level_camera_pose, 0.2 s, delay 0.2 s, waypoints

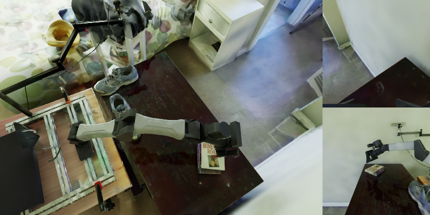R 303 826 217, 86 50 -7, -9 1 -100, 72. Camera 932, 0 90 44, 100 0 0
R576706304586550493491501400072

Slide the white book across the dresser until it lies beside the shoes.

R579721304585553493491500400074
